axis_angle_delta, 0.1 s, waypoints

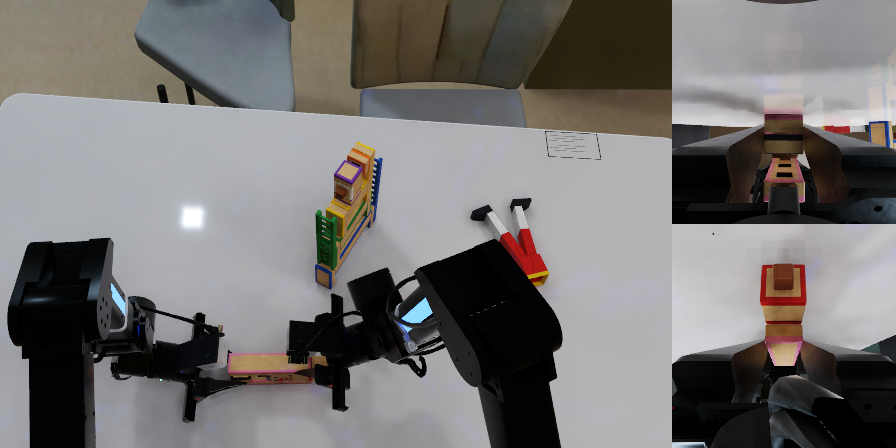R 319 21 67, 2 72 -69, -100 2 -1, 31. L 321 126 16, -2 -87 -50, 100 -3 1, 31. Camera 6 -11 1023, 50 -2 -86, -4 -100 1

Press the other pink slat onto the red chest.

right position: -0.5 -0.7 -1.6; rotation: -0.98 0.15 -0.11 2.8; gripper: 0.1
left position: 0.0 0.0 0.0; rotation: 0.31 -0.78 -0.54 0.4; gripper: 0.0
